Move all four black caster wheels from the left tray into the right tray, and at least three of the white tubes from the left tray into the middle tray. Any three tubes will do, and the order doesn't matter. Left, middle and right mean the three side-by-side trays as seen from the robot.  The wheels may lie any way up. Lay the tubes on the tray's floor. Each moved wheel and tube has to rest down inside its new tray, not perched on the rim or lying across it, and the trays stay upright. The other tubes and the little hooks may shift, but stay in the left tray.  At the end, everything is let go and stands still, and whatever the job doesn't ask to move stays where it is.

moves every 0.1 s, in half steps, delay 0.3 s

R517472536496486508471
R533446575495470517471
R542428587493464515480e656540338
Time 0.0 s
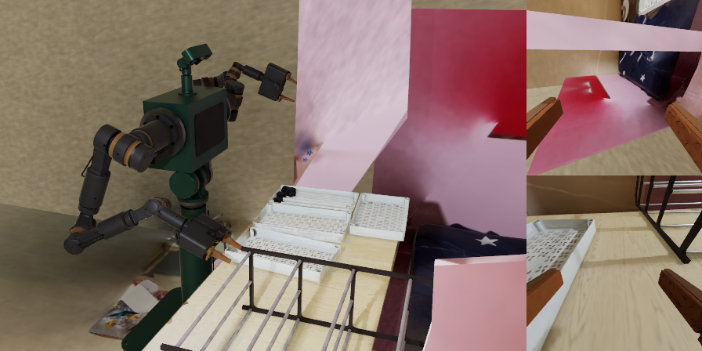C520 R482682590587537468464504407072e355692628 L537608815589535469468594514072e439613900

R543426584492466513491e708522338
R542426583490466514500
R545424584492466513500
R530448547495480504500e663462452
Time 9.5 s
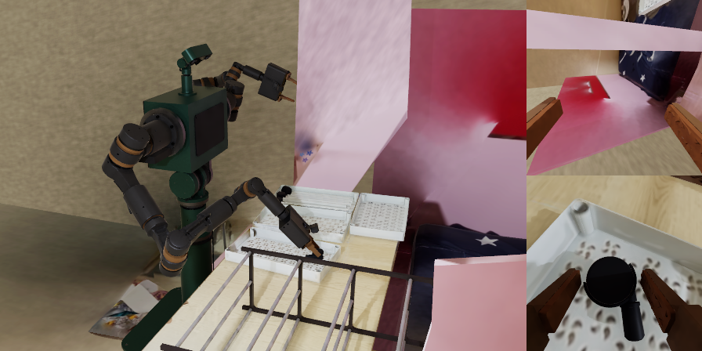C520 R545694616568573493498493400044e443665570 L537608815589535469468594514072e439613900

R501426533
R500426564
R502456548e539504539
R504486516e510514522
hold
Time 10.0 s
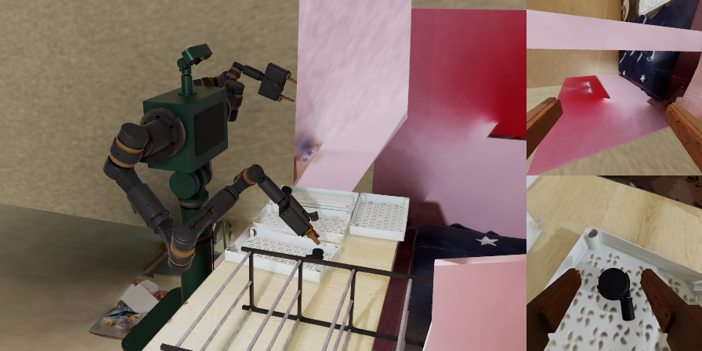C520 R544683619567574492497492400044e448662571 L537608815589535469468594514072e439613900

hold
hold
R501502508503502501500e505502507
R509510531506502504500e521502522
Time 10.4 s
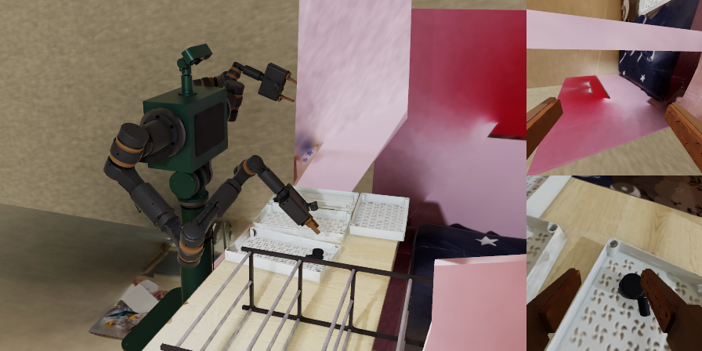C520 R544679624568573494498493400044e453662575 L537608815589535469468594514072e439613900

R517520564510504509500e540500545
R520524597513506512500e557498571
R521526629514506516500e565496593
R514526652515506518500e571490615
R505522673513508519500e569482633
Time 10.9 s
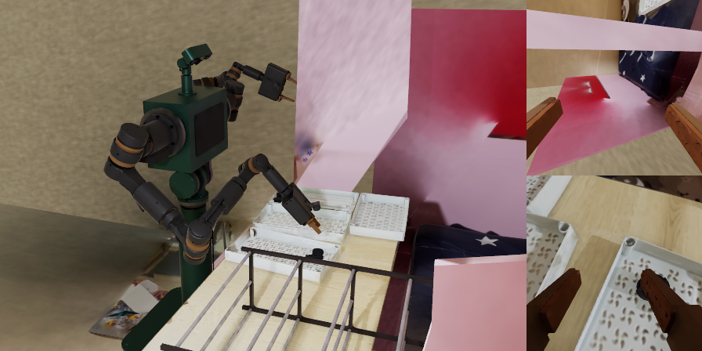C520 R547682633564577495495498400044e458662583 L537608815589535469468594514072e439613900

R490516684510510522500e563474647
R473508692507510521500e551466660
R457500694504510518500e535460662
R441494685502510516500e518454662
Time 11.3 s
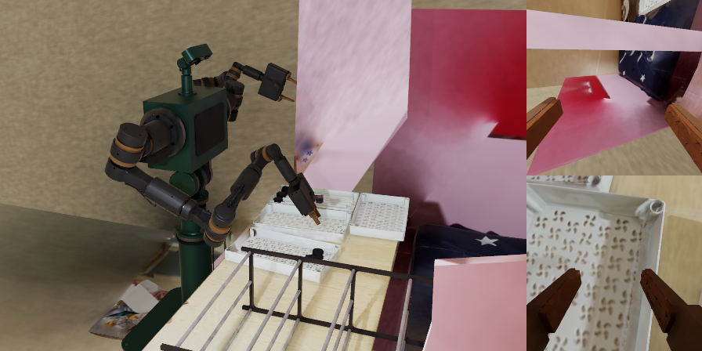C520 R548688665552586500487507401044e472660607 L537608815589535469468594514072e439613900

R430486672498512513500e501452657
R423482653495512510500e487450647
R421478635494510508500e477454631
R425478610496510506500e470460611
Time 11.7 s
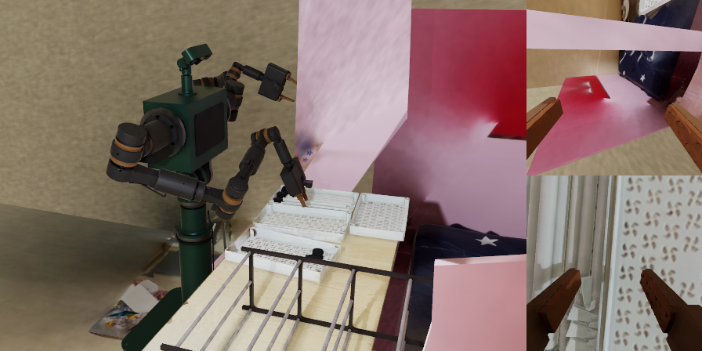C520 R538688703539592498477507403044e478651640 L537608815589535469468594514072e439613900

R431482586496508501500e470468587
R447486559496506501500e474476563
R470490534e484484538
R488496515e493494515
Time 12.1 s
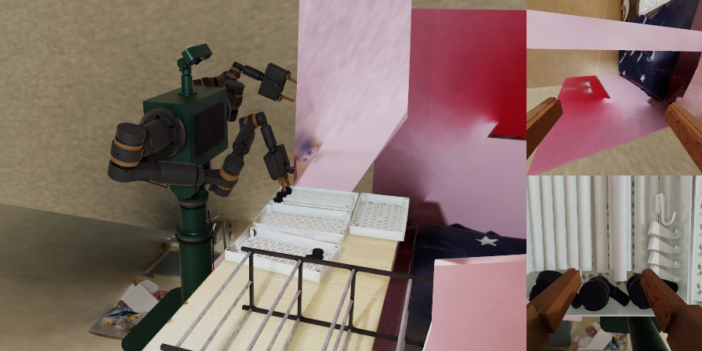C520 R524685727533594492469503405044e475643665 L537608815589535469468594514072e439613900

hold
hold
hold
hold
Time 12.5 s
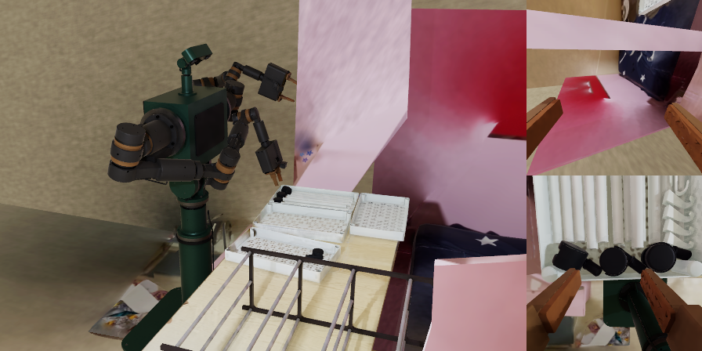C520 R517683736533594490467501406044e471639673 L537608815589535469468594514072e439613900

R503512497502508506500
R509522495504518511500
R507518495503514509500
R506518498503514509500e483514519
R506512498502510506500e490508512 Le500500500
R500516500505510509500
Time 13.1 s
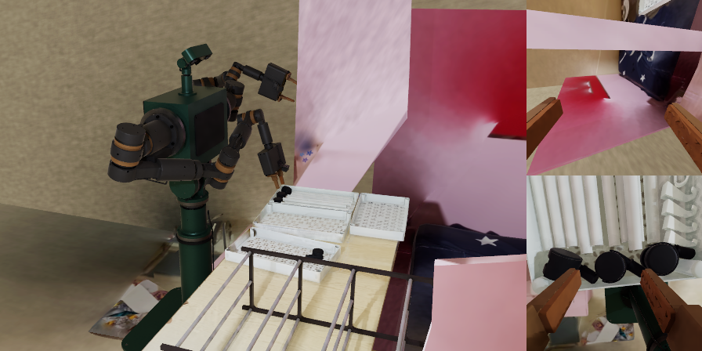C520 R518686734528595488460501408044e470639674 L537608815589535469468594514072e439613900

R505514496505510507500
R505518496501506504500
R506520498
R506522498
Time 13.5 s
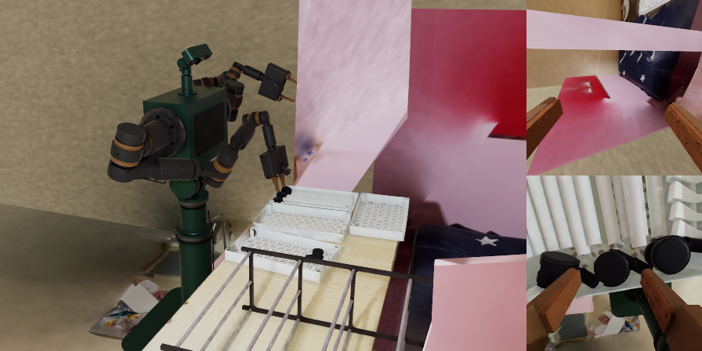C520 R519689734521597489453501412044e468640676 L537608815589535469468594514072e439613900

R504524499
R501514497500500500479
R499504498500500500479
R500500500500500500487
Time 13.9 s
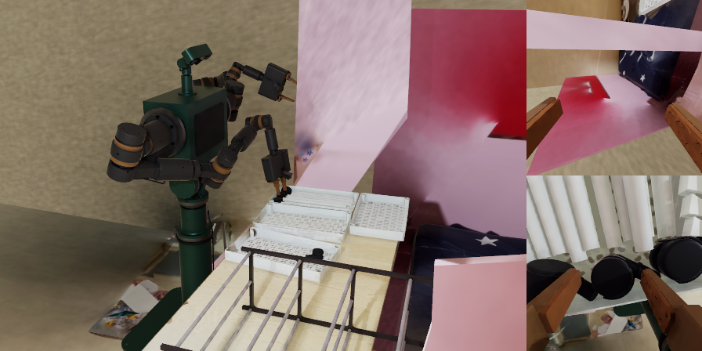C520 R520693734520597490451501413044e468641677 L537608815589535469468594514072e439613900

R500500500500500500490
R500500500500500500490
R500500500500500500490
R500476500
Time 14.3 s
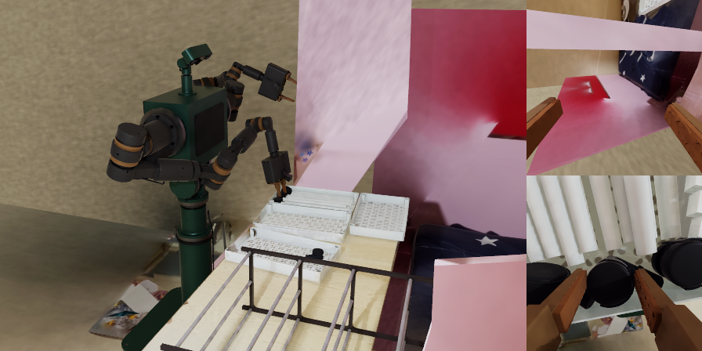C520 R520694734520597490451501413034e468642676 L537608815589535469468594514072e439613900

R500450500
R507424472
R512410445
R512446462e514498480
R506486492e498506501
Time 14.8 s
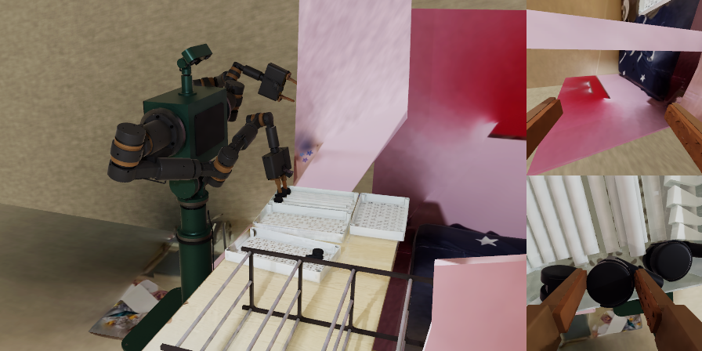C520 R521690733520597489450500413034e469640676 L537608815589535469468594514072e439613900

R495502504
hold
hold
hold
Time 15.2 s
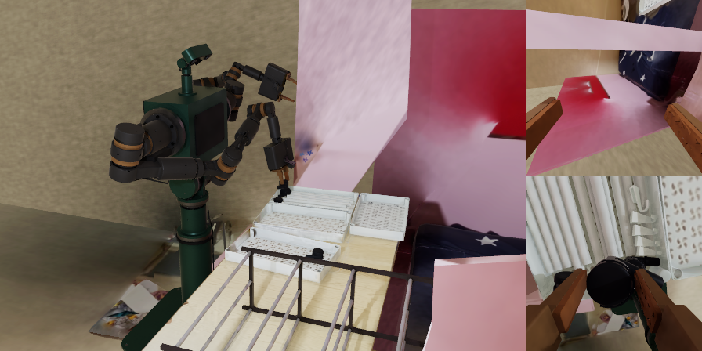C520 R522678726520597489450501413034e473638671 L537608815589535469468594514072e439613900

R507502485500504500490e505504490
R521506446501516502490e517512464
R538510393501534504490e528524430
R550514342504548505490e535536396
R547516305504558505490e532544370
R538516274501564504490e521546352
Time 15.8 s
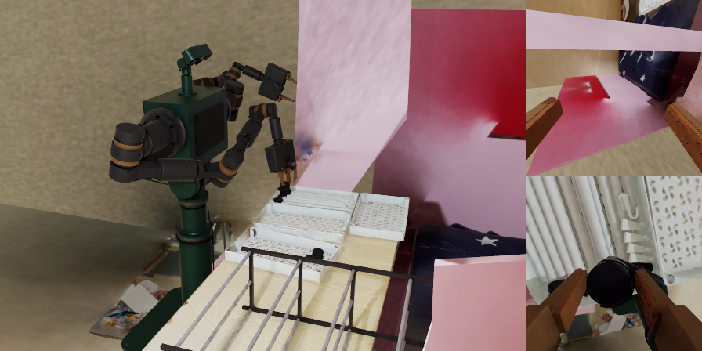C520 R525679719518598488443501418034e475640666 L537608815589535469468594514072e439613900

R522514260501568502490e507546342
R501510260498568501490e493544343
R483504275495564498490e480538356
R474502308494554496490e471530377
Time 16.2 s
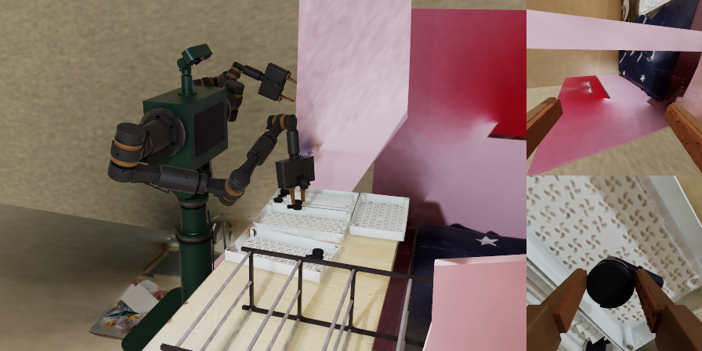C520 R533681683510598484417500444034e480647643 L537608815589535469468594514072e439613900

R471500355497540497490e473522406
R479498412497526499490e480512445
R492498467499510498490e493504479
R498500494
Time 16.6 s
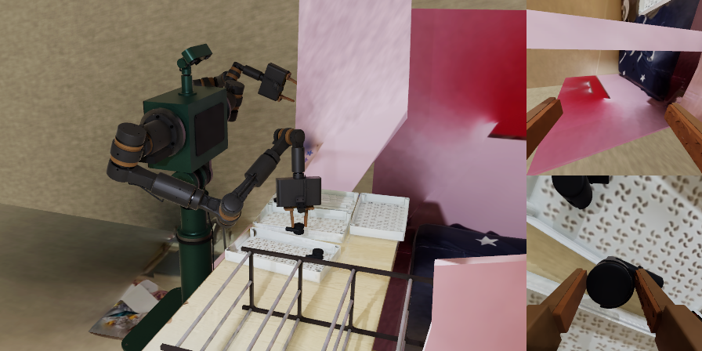C520 R530682636503598479401500488034e477655613 L537608815589535469468594514072e439613900

hold
hold
hold
R500512500
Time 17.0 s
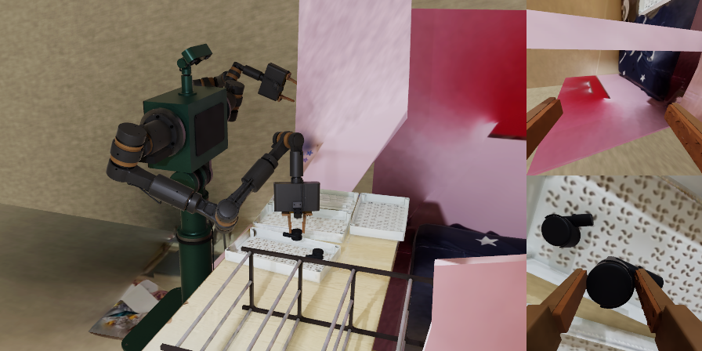C520 R528682625502597478400501499034e474657606 L537608815589535469468594514072e439613900

R502524499
R500526500
R500526500e493520515
R500528500501500502490e492522518
R497526503
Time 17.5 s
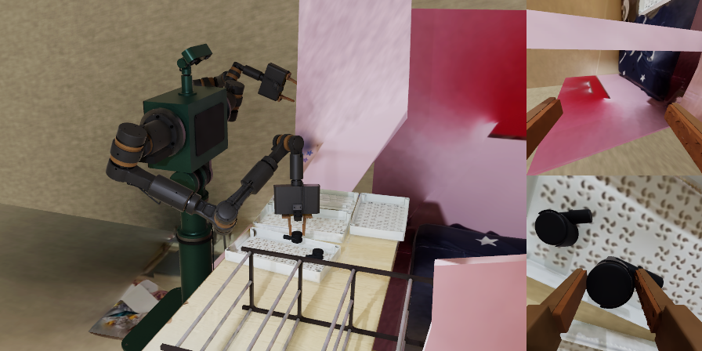C520 R528684625502598478400502499034e474658606 L537608815589535469468594514072e439613900

R498526501
R500528500
R500516500498500501514
R500504500498500501510e499506509
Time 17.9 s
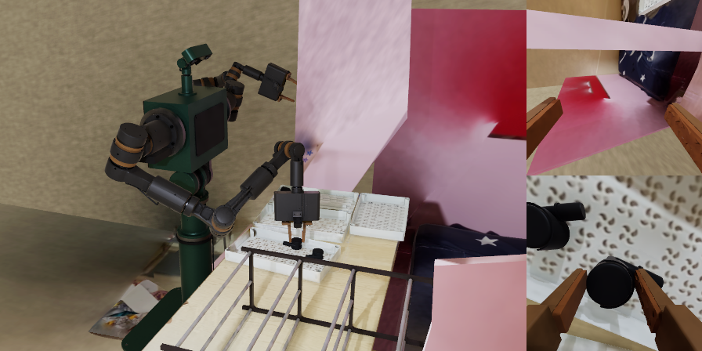C520 R528691625501598478400501500034e472662608 L537608815589535469468594514072e439613900

hold
hold
hold
hold
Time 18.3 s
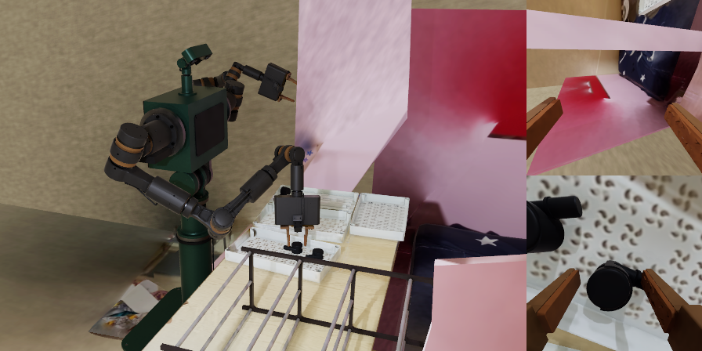C520 R528693625501597477400501500045e471664608 L537608815589535469468594514072e439613900

hold
R500470500
R500440500
R501428533
R500428566
R500458547
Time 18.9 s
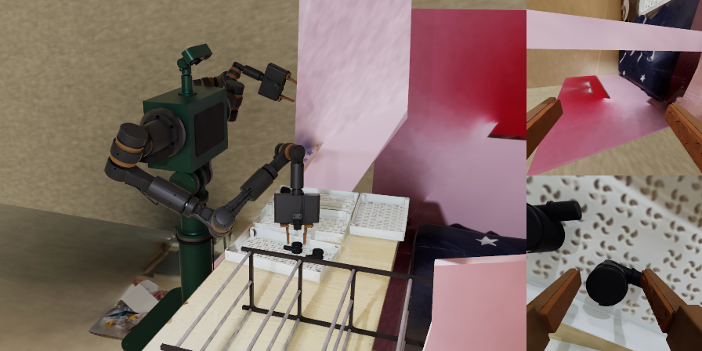C520 R528690624500597477400500500044e472663610 L537608815589535469468594514072e439613900

R500488513e504500522
Re498506511
hold
hold
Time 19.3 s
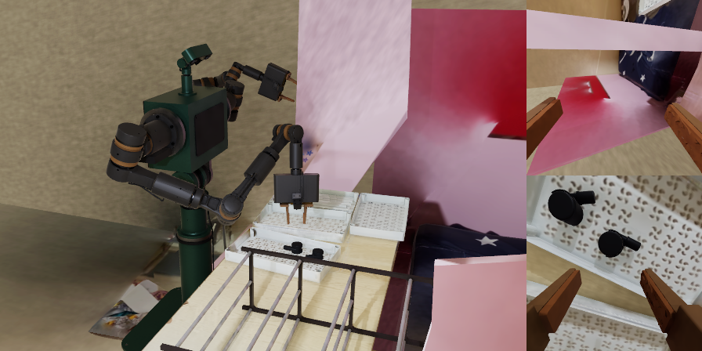C520 R528678633501597477400501499044e477656616 L537608815589535469468594514072e439613900

hold
hold
hold
R504504524500492500500e503500514
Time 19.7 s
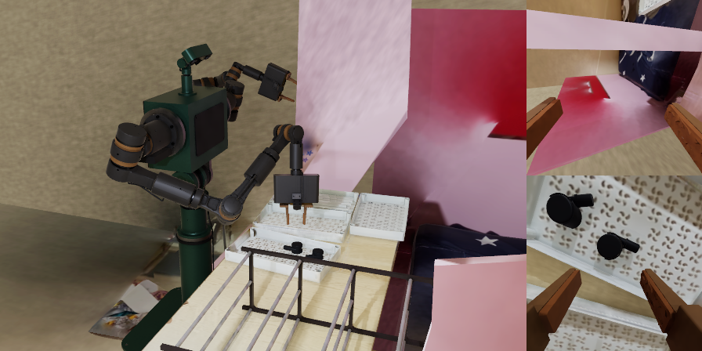C520 R528678633501597477400501500044e477657617 L537608815589535469468594514072e439613900

R510514592498468501500e505498549
R507522674496438499500e506494593
R492524739492414496500e501490627
R468522771492404494500e491484646
R443516773492404494500e477478650
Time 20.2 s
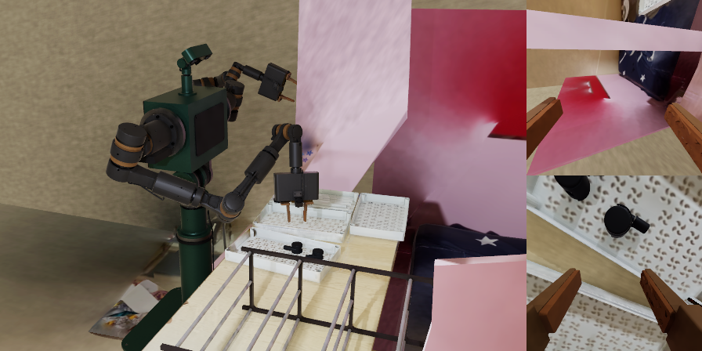C520 R529680641503597477401501490044e477657621 L537608815589535469468594514072e439613900

R427508747491412493500e470476636
R425500695493430492500e468476607
R448498616496458495500e478486563
R478498544499484498500e490494525
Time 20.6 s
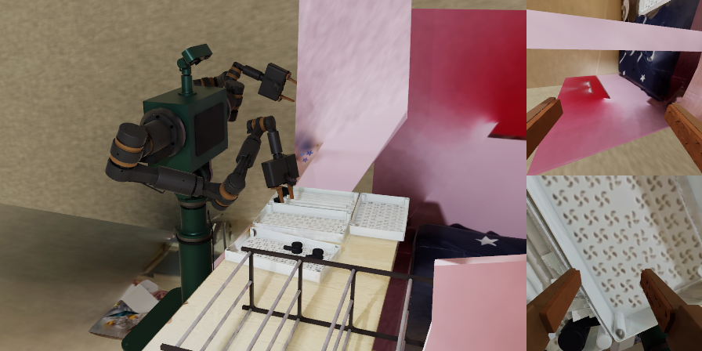C520 R521684701524595481435502424044e475653652 L537608815589535469468594514072e439613900

R496500508
hold
hold
hold
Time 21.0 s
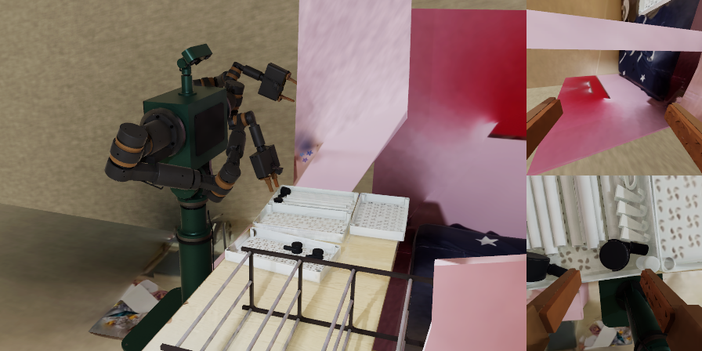C520 R512684723531594487458501409044e471650665 L537608815589535469468594514072e439613900

R505508496496490506500
R509516495491480512500
R511518494492478513500
R509520495492478513500e490506514
R509520495492480513500e486508520
R506522498493480515500
